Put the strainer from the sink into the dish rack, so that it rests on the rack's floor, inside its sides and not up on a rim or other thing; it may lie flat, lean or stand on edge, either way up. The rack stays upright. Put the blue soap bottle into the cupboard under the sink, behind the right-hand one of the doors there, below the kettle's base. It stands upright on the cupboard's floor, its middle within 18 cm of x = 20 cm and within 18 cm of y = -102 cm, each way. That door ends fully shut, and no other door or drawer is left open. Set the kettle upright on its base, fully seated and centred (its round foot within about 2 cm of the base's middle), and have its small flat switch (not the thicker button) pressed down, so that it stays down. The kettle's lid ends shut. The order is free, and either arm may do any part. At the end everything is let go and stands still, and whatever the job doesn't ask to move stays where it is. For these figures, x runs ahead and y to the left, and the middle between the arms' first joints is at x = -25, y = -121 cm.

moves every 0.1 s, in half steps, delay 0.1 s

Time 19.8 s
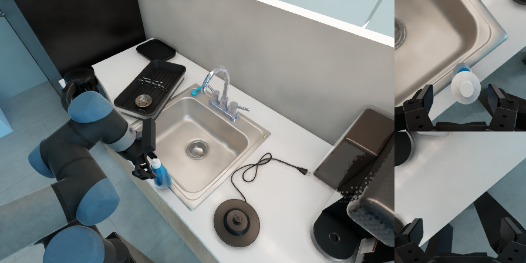C552 R576611238500600499506499400085 L464649332531595504512500401060

L424578476476454493500
L425600474468440491500
L443592475450428498500
L457566482436430506500
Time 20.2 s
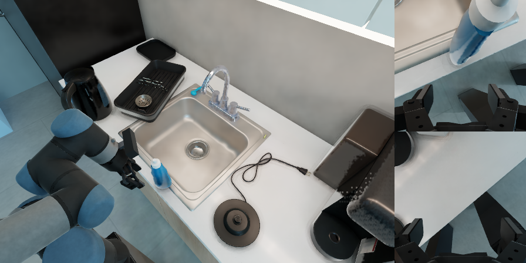C552 R576611238500600499506499400085 L451662328534594498539484410060

L476534486417428514500
L481522489411428517500
L489510491405426519500
L490510494405426519500
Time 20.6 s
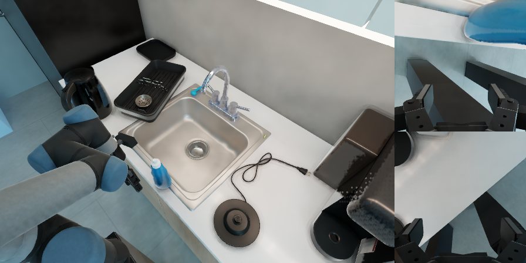C552 R576611238500600499506499400085 L445670325534588467575453453060

L490510494405426519500
L490510497405428519500
L490510497405428519505
L490510497405426519505
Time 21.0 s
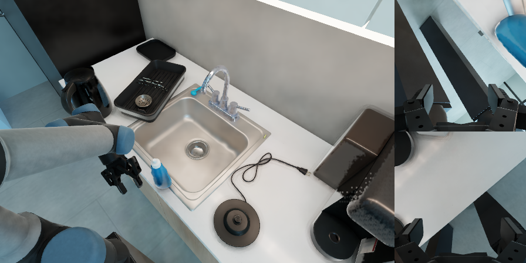C552 R576611238500600499506499400085 L443672323550559436586458529060

L489510498407426520506
L491510499407426520500
L490512501405428519500
L490512501405426519500
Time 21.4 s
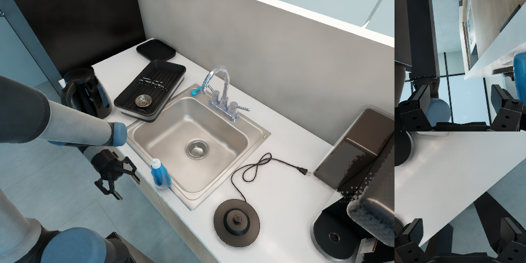C552 R576611238500600499506499400085 L441674322575528440562502578066

L491514504411432517500
L492514505415438517500
L497522512423454513500
L501528517427464510500
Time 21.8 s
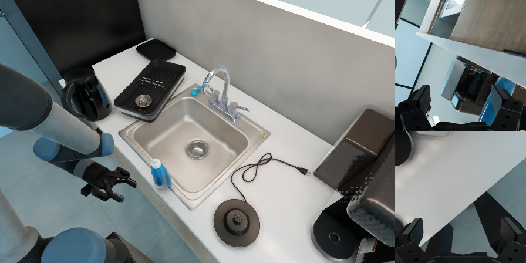C552 R576611238500600499506499400085 L440676323591512460530546583066

L509538528430478505500
L515544534430484505500
L516546540433490503500
L515546537438492503500
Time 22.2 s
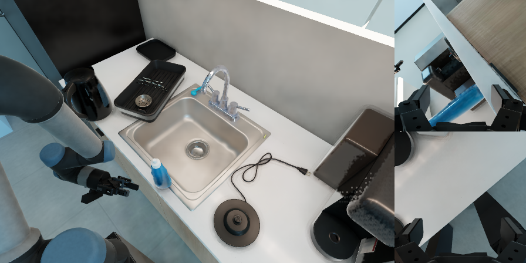C552 R576611238500600499506499400085 L442683327596500472517580558066

L512536530452494499500
L510528522463496499500
L506514513481498500500
L502506508492500502500
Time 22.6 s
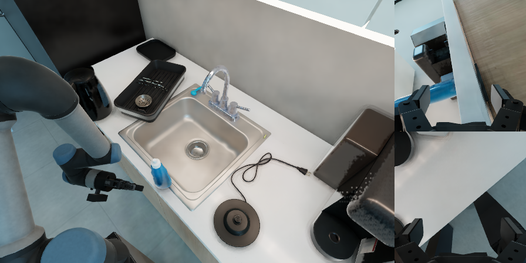C552 R576611238500600499506499400085 L444689332597493476515593533066

hold
hold
hold
hold
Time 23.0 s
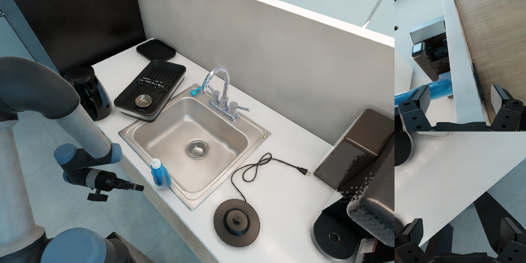C552 R576611238500600499506499400085 L444689332597493477514594531066

L517500503
L532498505
L541498506
L538496506
L532496505
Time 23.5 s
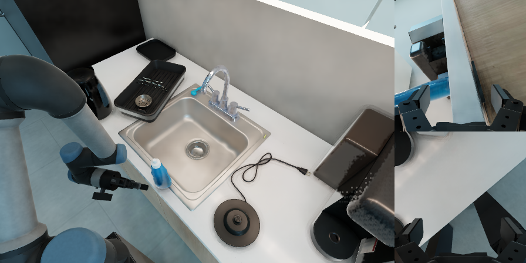C552 R576611238500600499506499400085 L449689333597493476514594532066

L528496503
L518496501
L513494501
L504492500
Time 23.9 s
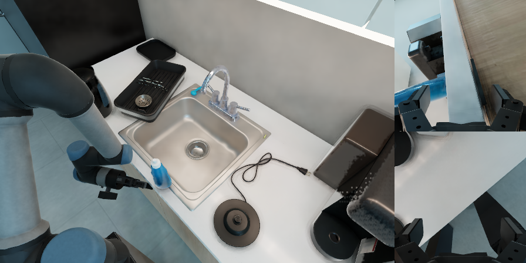C552 R576611238500600499506499400085 L454689334597493476514594532066

L503490499
L498492496
L497494494500498500500
L493498489
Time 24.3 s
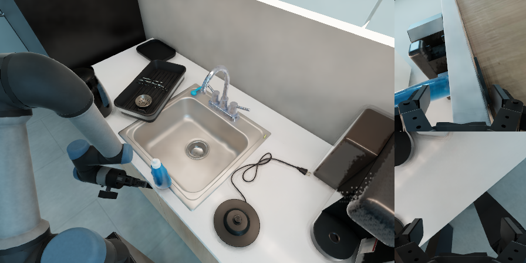C552 R576611238500600499506499400085 L454688334597493476514594532066

L488498486500496500500
L481498477500496500500
L477498472501494498500
L476498470501494498500
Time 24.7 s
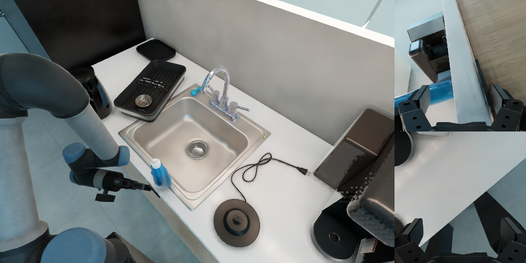C552 R576611238500600499506499400085 L451688330598493479513594532066

L477500468500494500500
L475500467500494500500
L475500467500494500500
L474500469500494500500
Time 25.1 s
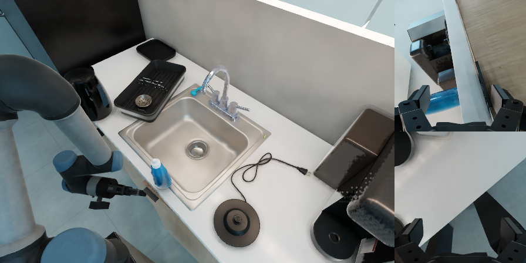C552 R576611238500600499506499400085 L448688326598493482513594533066

L477502468498494499500
L485500477
L494500490
hold
